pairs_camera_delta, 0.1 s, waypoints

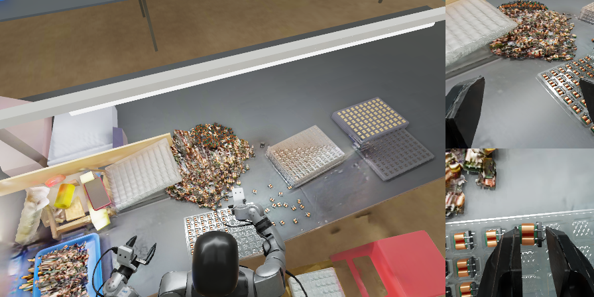R 68 266 1141, -6 9 99, 99 -13 7, 20. L -290 347 921, 34 -60 72, 94 21 -27, 80. Camera 1133, -1 -57 -82

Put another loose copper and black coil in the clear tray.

R: position x=-1 y=+11 z=+7 rotation rx=-0.6 ry=-2.9 rz=-3.6 grip=-20 | L: position x=+0 y=+0 z=+0
